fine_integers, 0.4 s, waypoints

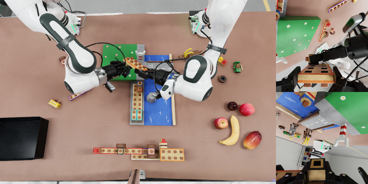R 404 -25 228, -55 72 -42, -70 -67 -24, 32. L 462 36 275, -52 -74 -42, 42 -65 63, 69. Camera 855 34 1047, -33 -1 -94, 0 100 -2
40402,-2471,22829,-21167,7242,11827,3194,46172,3558,27517,21141,1961,-8818,6885

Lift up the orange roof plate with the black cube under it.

40356,-2490,22858,-21230,7195,11860,30,46176,3570,27380,21142,1952,-8843,8032
